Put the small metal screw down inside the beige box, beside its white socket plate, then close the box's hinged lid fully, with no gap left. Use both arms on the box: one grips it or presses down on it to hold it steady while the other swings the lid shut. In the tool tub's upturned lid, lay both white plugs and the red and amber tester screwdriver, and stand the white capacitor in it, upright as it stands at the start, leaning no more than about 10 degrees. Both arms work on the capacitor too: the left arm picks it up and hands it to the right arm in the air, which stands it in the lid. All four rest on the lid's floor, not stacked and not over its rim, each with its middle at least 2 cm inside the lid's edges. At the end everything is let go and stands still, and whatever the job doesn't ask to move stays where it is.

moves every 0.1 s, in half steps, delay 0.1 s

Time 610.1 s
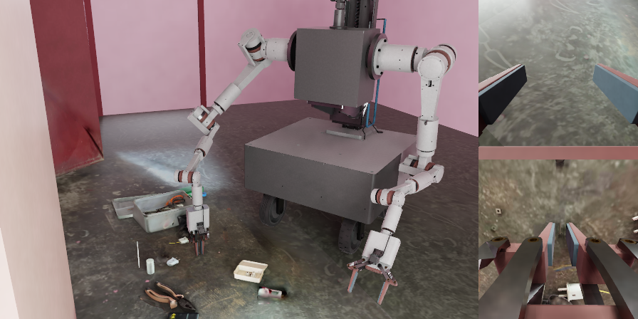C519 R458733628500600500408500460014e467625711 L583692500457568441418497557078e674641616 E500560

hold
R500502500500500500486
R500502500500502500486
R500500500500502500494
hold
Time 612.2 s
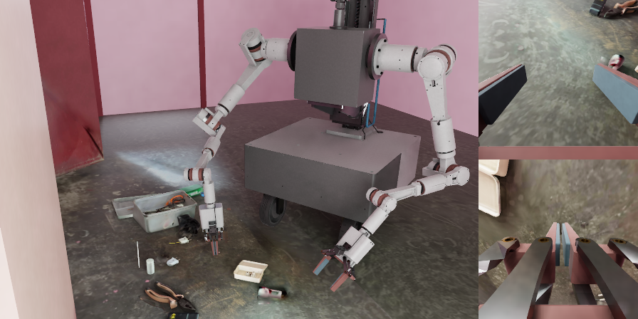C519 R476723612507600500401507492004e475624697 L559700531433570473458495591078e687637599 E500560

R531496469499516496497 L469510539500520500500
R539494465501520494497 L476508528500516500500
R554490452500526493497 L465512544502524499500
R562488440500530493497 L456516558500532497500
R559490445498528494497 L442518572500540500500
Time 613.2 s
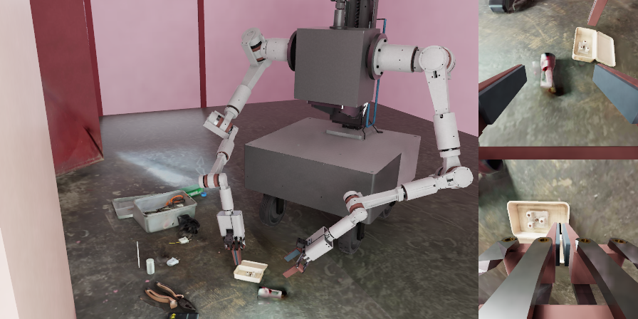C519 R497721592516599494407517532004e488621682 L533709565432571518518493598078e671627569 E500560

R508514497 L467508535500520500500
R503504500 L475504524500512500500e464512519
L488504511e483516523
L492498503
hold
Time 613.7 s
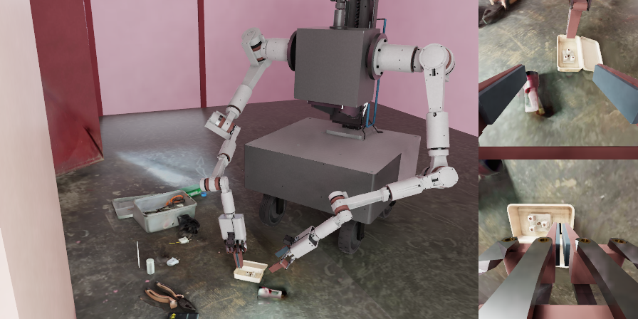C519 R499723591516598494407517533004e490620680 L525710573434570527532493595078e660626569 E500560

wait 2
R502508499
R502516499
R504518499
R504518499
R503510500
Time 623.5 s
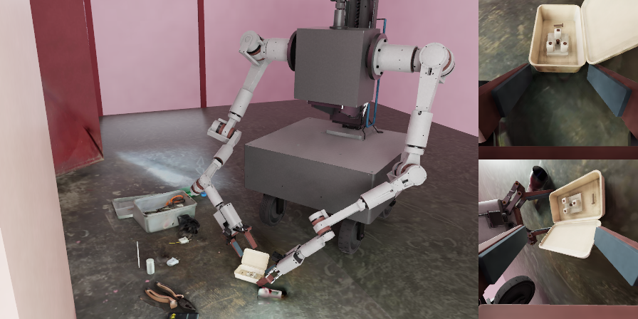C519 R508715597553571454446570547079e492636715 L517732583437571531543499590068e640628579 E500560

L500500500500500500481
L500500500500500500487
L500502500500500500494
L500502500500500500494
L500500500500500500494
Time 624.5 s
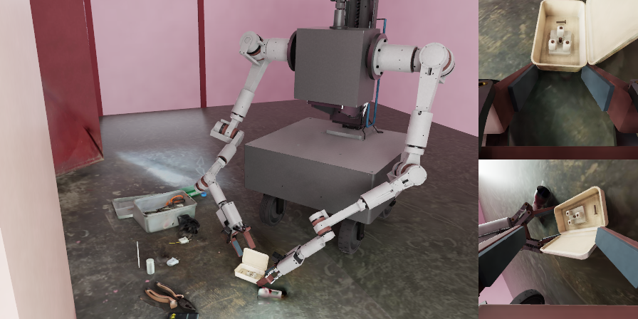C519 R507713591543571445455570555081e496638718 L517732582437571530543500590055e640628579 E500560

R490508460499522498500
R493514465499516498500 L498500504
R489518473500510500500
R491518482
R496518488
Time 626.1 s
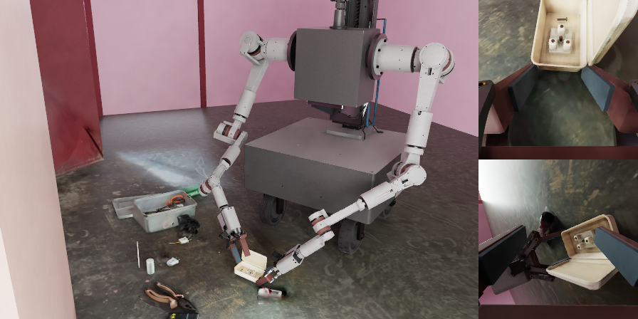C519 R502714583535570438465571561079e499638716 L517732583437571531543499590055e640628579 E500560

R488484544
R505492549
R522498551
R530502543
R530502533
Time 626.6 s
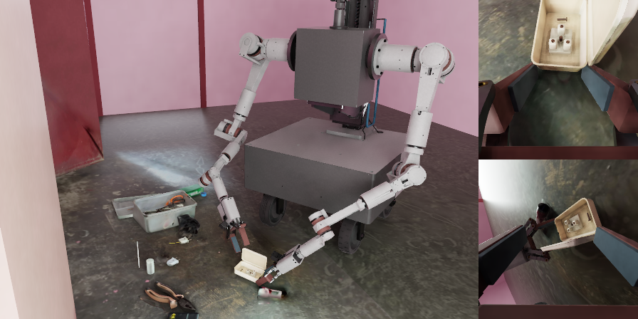C519 R503710595535570438465571561079e499640727 L517732583437571531543499590055e640628579 E500560

R532502509
R534506492
R532504486
R525504486
R514502492
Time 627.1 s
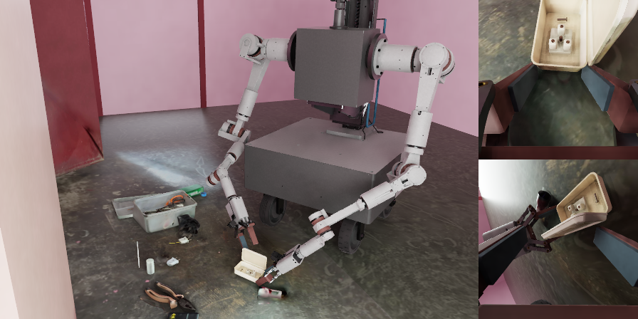C519 R511711596535571438465571561079e503641730 L517732583437571531543499590055e640628579 E500560

R504500499
hold
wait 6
R493498485
R487494470503500500500
R485494467
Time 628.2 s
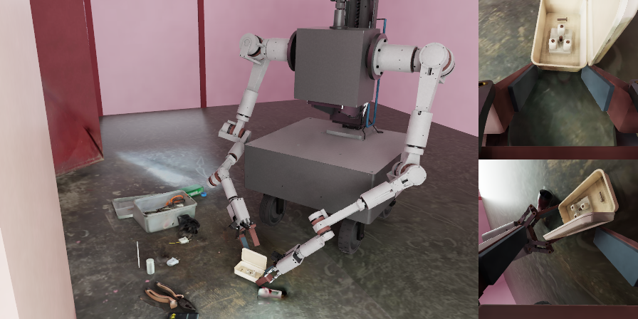C519 R511711593535571439465570562079e503640727 L517732583437571531543499590055e640628579 E500560

R485496467
R486504468
R484508469
R485514474
R487520477
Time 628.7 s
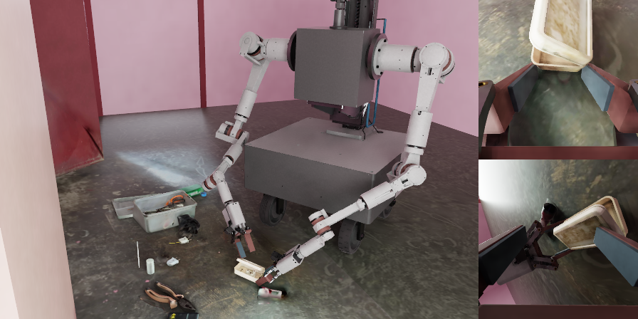C519 R507712585534572439465570562079e501639718 L517732583437571531543499590055e640628579 E500560

R489520486
R492520493
R493518498
R496516498
R494516499
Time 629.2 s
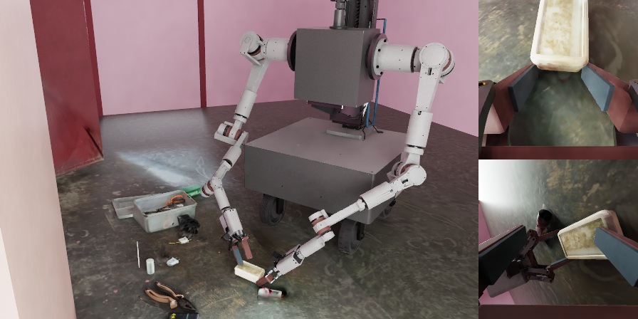C519 R505717583535571439465570562079e500638713 L517732583437571531543499590055e640628579 E500560

R496516501
R497510500
hold
hold
hold
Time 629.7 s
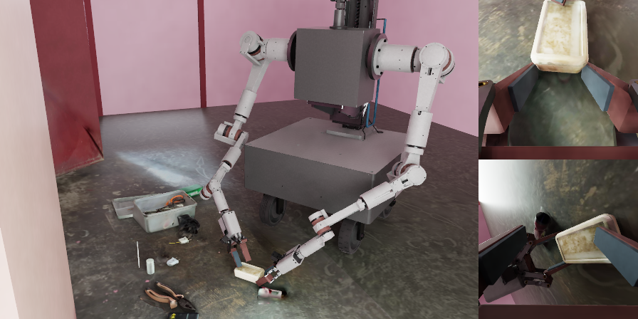C519 R504719582535571439466570562079e500637712 L517732583437571531543499590055e640628579 E500560

hold
R496482508498500501464 L500500500500500500514
R489466516500500500464 L500500500500500500514
R474466532505502504473 L500500500500500500511
R461468545509502508492
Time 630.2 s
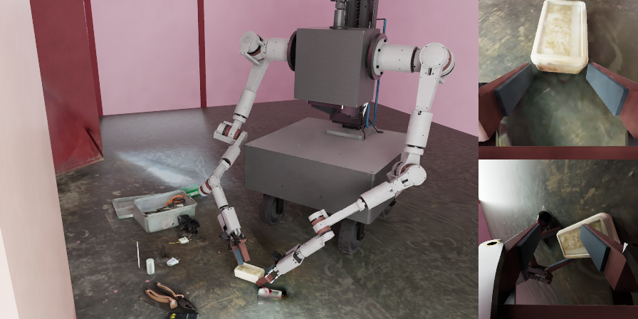C519 R502715585534572439464569562047e498638716 L517732583437571531543499590067e641628579 E500560

R441484565515504514500 L514486495
R426500581520504517500 L528470487
R421502585522504519500 L535462481495500494500
R420502586522506519500 L541460479492500486500e549502482
R430502573518504517500 L528470484484502469500e500500497
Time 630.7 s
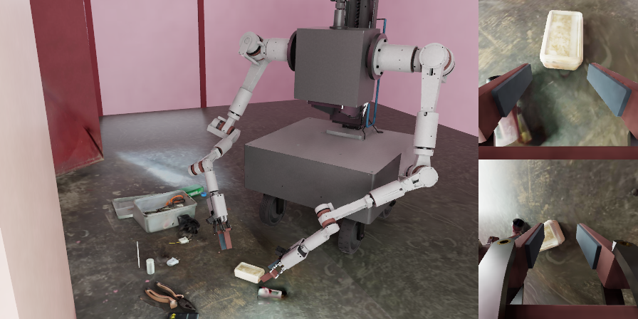C519 R484712604521585452458552574042e490637727 L522724580439574529542499591068e647628575 E500560

R442502562516502515500 L514484489478500454500
R458500547513502510500 L501484492478502461500
R468502534508502507500 L496486495485502471500
R483502518e488496507 L498492497492500486500e465492507
R477500525506502505500 L508486474488500477500e452482499
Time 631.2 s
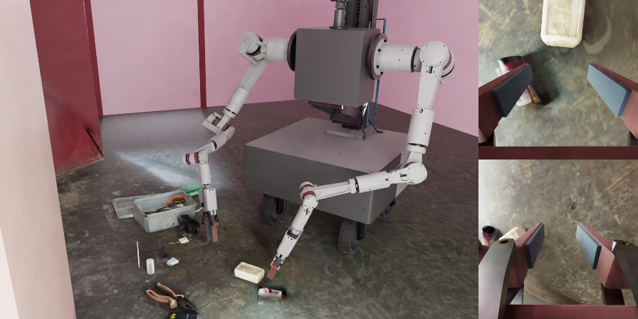C519 R472713618511592463454538580042e484636733 L526721577467593516543499591068e638624573 E500560

R481500522506502505500e489496506 L514492479490500477500e456474485
R495500504e497500500 L494492492e487480477
Re500500497 Le499486478
R480502520505502504500 L517492472489500478500
R448502557517504512500 L540478427488476474500
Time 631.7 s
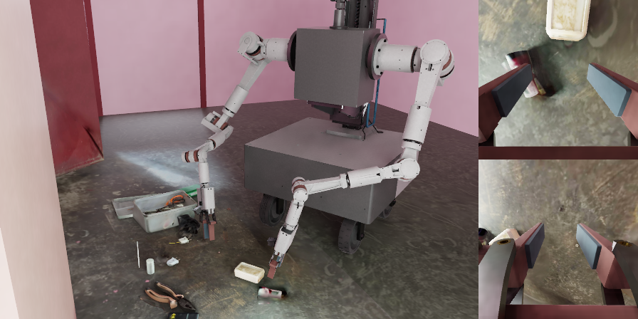C519 R469713622507594466454533582042e482635735 L530720573481598510542499591068e632620570 E500560

R428502580522504519500 L546466402494452485500
R424500582520502520500 L559470392497448492500
R426502581521502517500 L558472391500448500500e555522496
R436502568518502514500 L560474391500450500500e553522500
R448502554515502513500 L561476396500452500500
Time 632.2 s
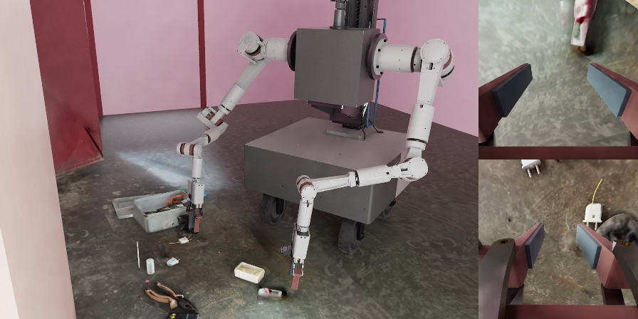C519 R451713643492598484452510587042e475632741 L543712547490599500501500600068e635618565 E500560

R463506538510502510500 L560472391500450500500
R473510528508502507500 L560472391500444500500
R483518518 L555474398498442501500
R488524507 L551476406498442501500
R494514505 L545478418500468500500
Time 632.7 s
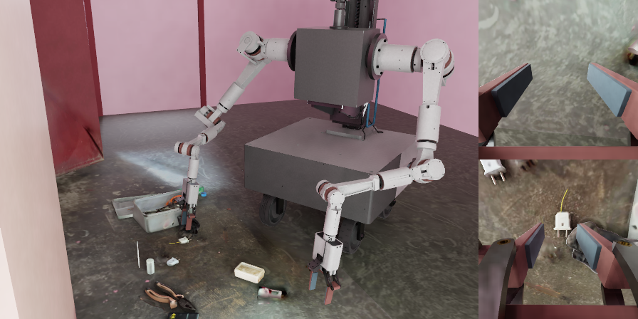C519 R442716651484598492452499588042e473631742 L559705519491599495450500587068e645617560 E500560

L540480427500492500500
L529486445500494500500
L519490463500492500500
L510494480
L504498495
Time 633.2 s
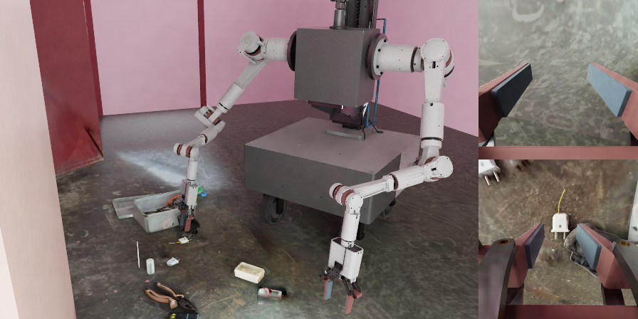C519 R441717651484598493453499588042e473631742 L567701505492600494440500580068e647613555 E500560

hold
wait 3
R498518497
R495534496
R494542499498500501500
R495544496
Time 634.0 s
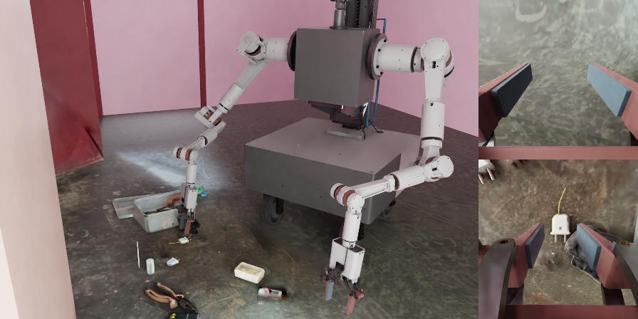C519 R440722651484598492453500588042e474631742 L567701504492600494440500580068e648613555 E500560

R496540498
R498534497
R498528497
R498526497
R499514498
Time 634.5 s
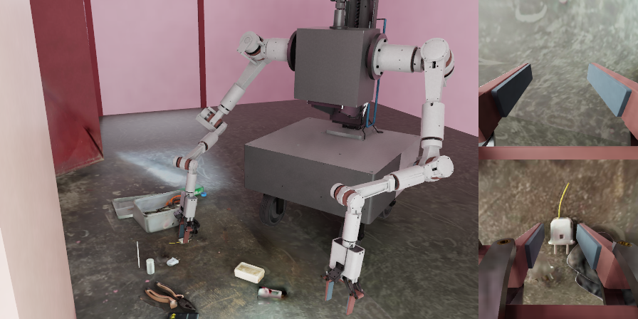C519 R439731650484598492453500588042e475632740 L567701504492600494440500580068e648613555 E500560

hold
hold
hold
R500502500500500500460
R500502500500500500460
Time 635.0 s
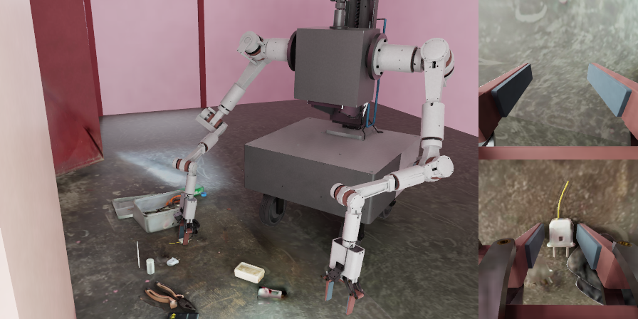C519 R439732650484598492453500588037e475632739 L567701504492600494440500580068e648613555 E500560

R500500500500500500469
R500500500500500500469
R500502500499500498469
R498480501
R497458502
R481440505
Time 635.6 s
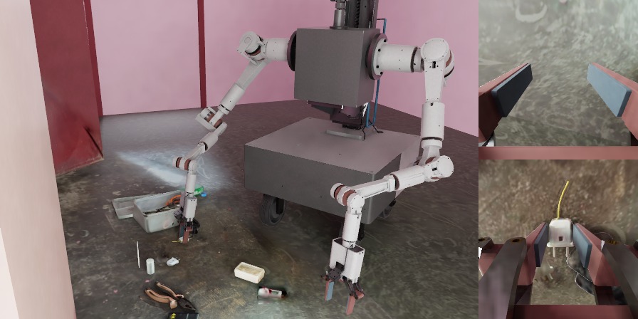C519 R439729650484598492452500588031e474632740 L567701504492600494440500580068e648613555 E500560

R470428507500502500490
R448416517500506500490
R434404525498506501490
R419418549498506501490
R412440569
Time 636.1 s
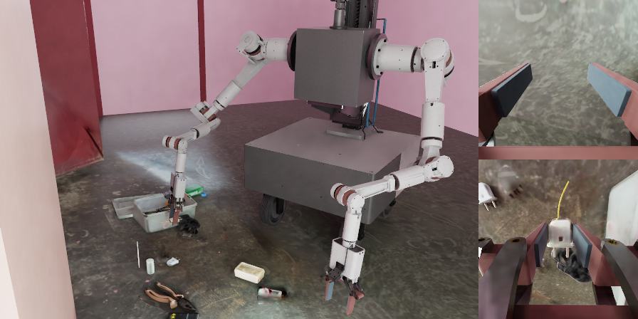C519 R428708655484598492456500590031e466627746 L567701504492600494440500580068e648613555 E500560

R411458585501510502490
R413472594501514502490
R415486597500514500490
R415492602500514500490
R420496606500512500490
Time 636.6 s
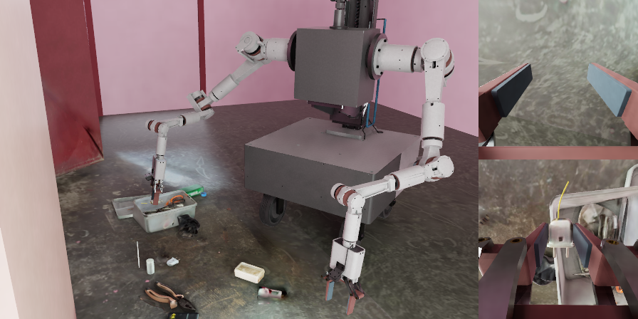C519 R405699678483598494465500594031e459618761 L568701504492600494439500580068e648613555 E500560

R420500606500510500490
R421504608502512499490
R423506606502514499490
R425514607500512500490
R431520608500514500490
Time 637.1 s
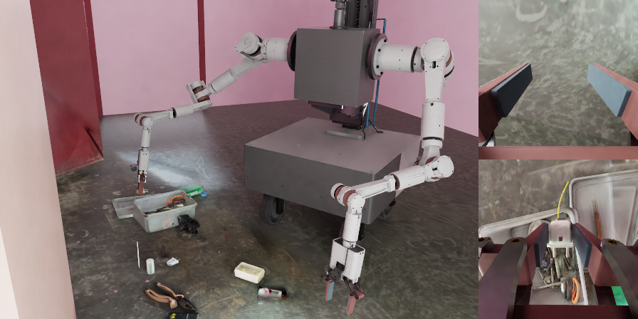C519 R384700706483598495475500597031e456610773 L568701504492600494439500580068e648613555 E500560

R439534609500510500490
R445546607500506500490
R467556593502506499490
R481564577500506500490
R488556554
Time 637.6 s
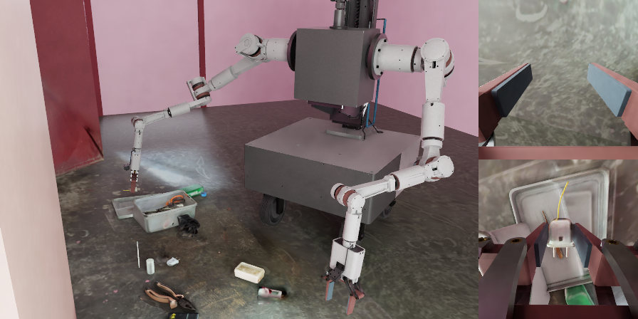C519 R370712733483598497482500598031e456607778 L568701504492600494439500580068e648613555 E500560

R493544538500504500490
R494538522
R496536515
R498534507
R498534504
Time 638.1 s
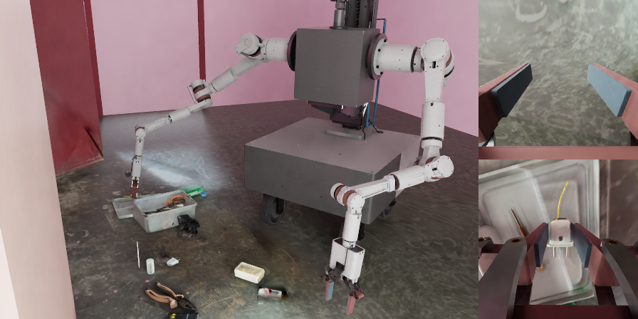C519 R368723742482598497484500599031e457610775 L567701504492600494440500580068e648613555 E500560

R498532501
R499532498
R500518497
R500504497
hold
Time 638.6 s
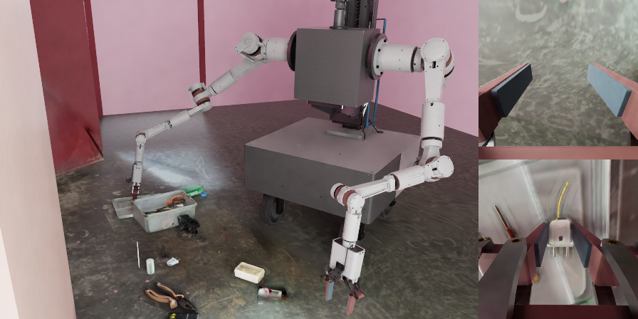C519 R368730742483598497484500599031e457612770 L568701504492600494440500580068e648613555 E500560

hold
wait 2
R500500500500500500520
R500500500500500500520
R498500501500502500518
R500500500500500500505
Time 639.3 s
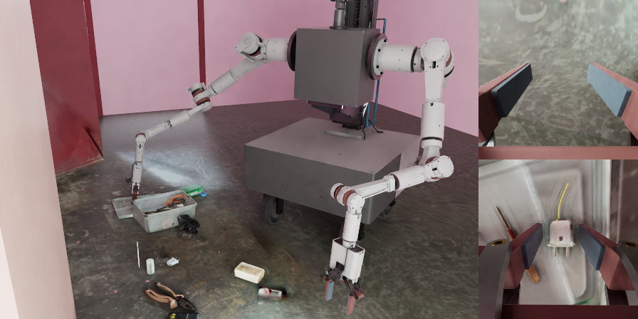C519 R368730742483598497484500599048e457612770 L568701504492600494440500580068e648613555 E500560

hold
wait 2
R503482500
R506462501
R508446501
R512436496
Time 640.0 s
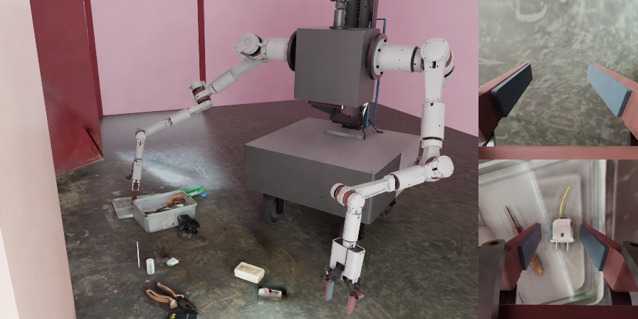C519 R369724742483598497484500599050e457610775 L568701504492600494440500580068e648613555 E500560

R520432477500496503500
R527432459501492504500
R538434438501488504500
R546436418499488506500
R551452406498488507500
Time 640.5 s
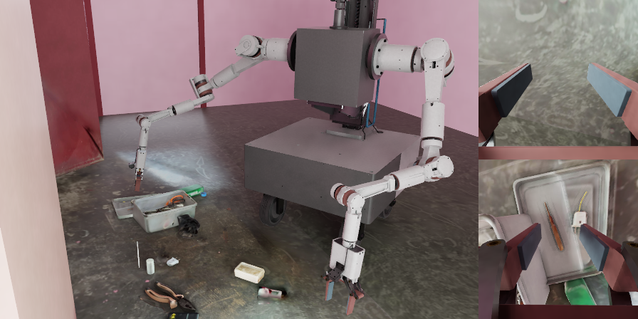C519 R377706730480598495478500598050e459605785 L567701504492600494440500580068e648613555 E500560

R555466400498488507500
R559480395498484507500
R559488392494478509500
R562492390494478509500
R562498393496480508500
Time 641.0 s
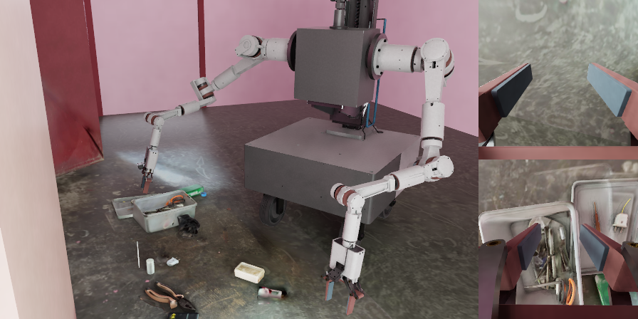C519 R391698702474596489464500593050e461609782 L567701504492600494440500580068e648613555 E500560

R561498388493482508500
R561500388495484506500
R562502390496482508500
R562500387493482508500e506532445
R564502389495482506500
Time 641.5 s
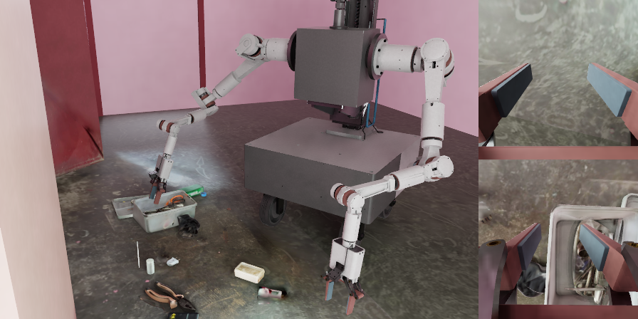C519 R408698673469593481449501586050e464618770 L567701504492600494440500580068e648613555 E500560

R562504390496480508500
R562506387494478509500
R564510389493478510500
R562520393495484506500
R563528394497488502500
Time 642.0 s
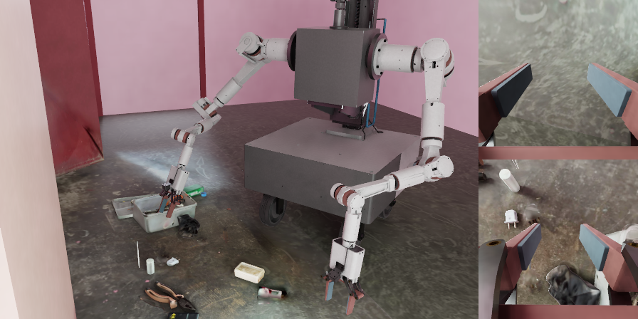C519 R423700644466589470434500575050e468626754 L567701504492600494440500580068e648613555 E500560

R556538405497490502500
R549548415497490502500
R537546437497490502500
R529540453497490502500
R519536468498494501500
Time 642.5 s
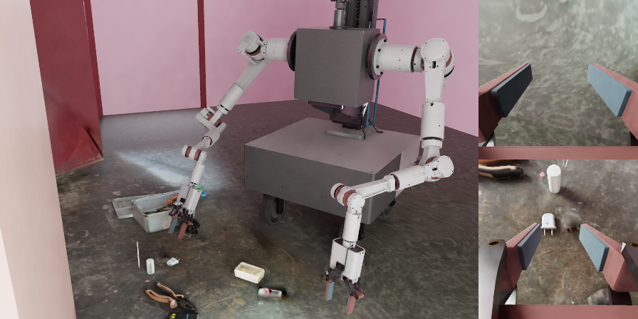C519 R436711622466587464427500568050e474632737 L568701504492600494440500580068e648613555 E500560

R511528474
R504526479
R500526483
R500514493
hold
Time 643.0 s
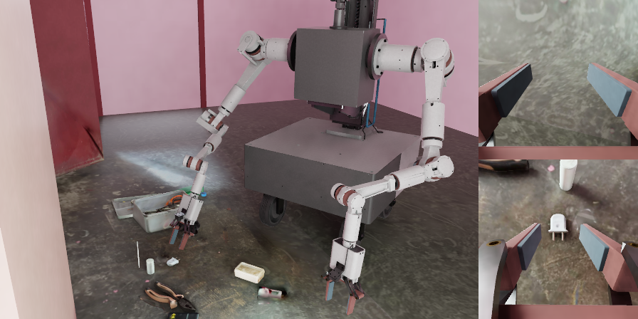C519 R437718616466587463426500567050e476633731 L568701504492600494439500580068e648613555 E500560

hold
hold
R497514492
R492528486
R491536484498502501500
R490540483
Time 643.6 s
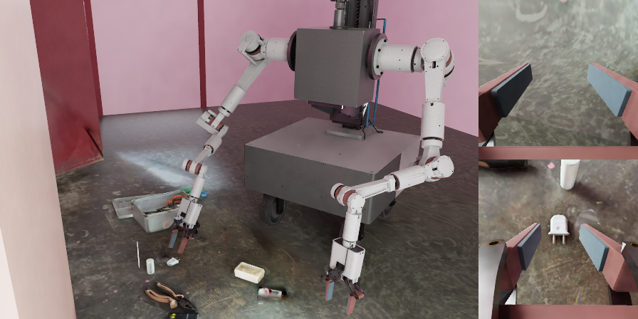C519 R436722614466586463426500567050e477633729 L568701504492600494439500580068e648613555 E500560

R492534486
R492528489
R492524489
R494522489
R496512495
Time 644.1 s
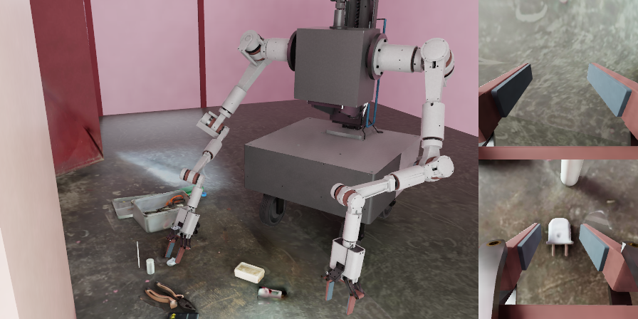C519 R433731611465586463427500568050e478633723 L568701504492600494439500580068e648613555 E500560

R500502500
R500500500
hold
R500502500500500500460 L500500500500500500476
R500500500500500500460 L498500501500502500476
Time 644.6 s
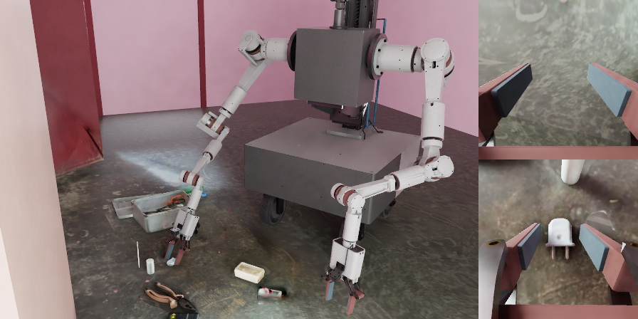C519 R433732610465586463427500568044e478633722 L568701504492600494439500580064e648613555 E500560

R500500500500500500461 L500502500500500500484
R500502500500500500466
R500502500500500500466
R502500499500500500466
hold
R500482500 L492508493493500510500
R500464500 L483516488485502519500
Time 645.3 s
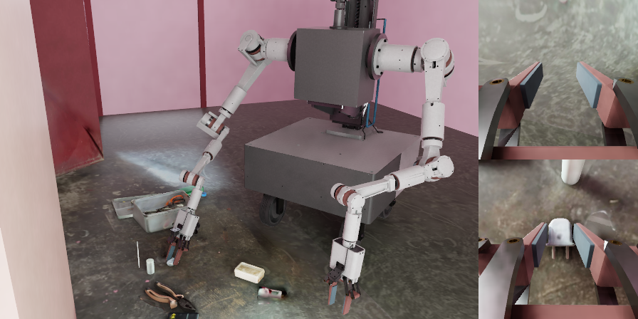C519 R433731610466586463426500568034e478633722 L566701503490599493440500580043e649614556 E500560

R502456496500496500490 L485526486479500526500
R505454494500494500490 L478530484477500533500
R507460492500494500490 L487530490482500526500
R508468491500492500490 L494524495485500519500
R510466490500490500490 L488522491483500521500
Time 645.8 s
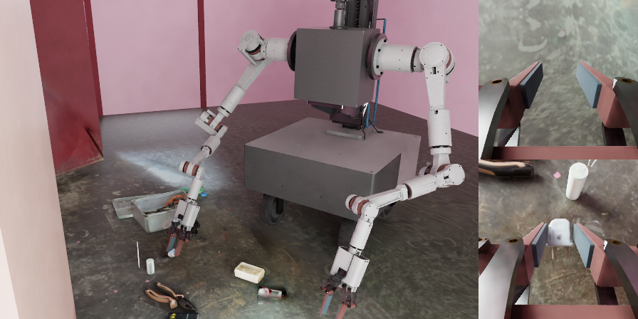C519 R435720609468586462423500564034e475632725 L560706499466590475440500580043e663623565 E500560

R513460488500488500490 L488524491483500523500
R512462489500490500490 L484528489479500529500
R508470491500492500490 L479534486479500531500
R513462488500488500490 L488532491484500522500
R516450485500486500490 L494522495489500516500
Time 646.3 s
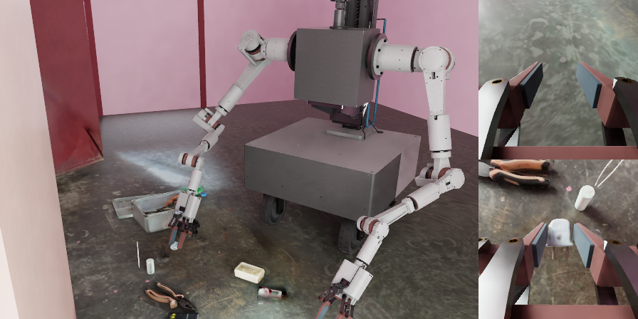C519 R438710606472587459417500556034e472630726 L555711494444572458441500580043e670631577 E500560

R513458488498488501490 L496510498494500509500
R508470491500492503490 L501506502
R503486498
hold
hold
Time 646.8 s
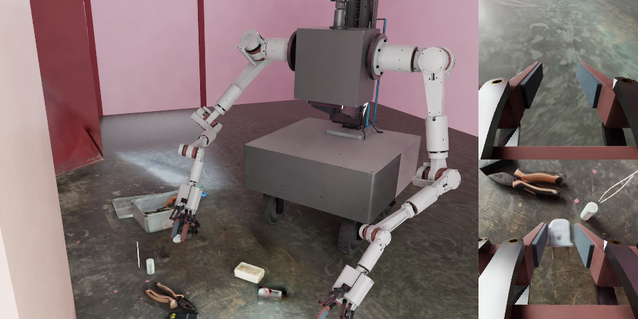C519 R441702603474586456413499550034e469629726 L554713493440567456440500580043e669633581 E500560

hold
B500495494
B500491489
B500486484
B499483481
B499482480
B498482479
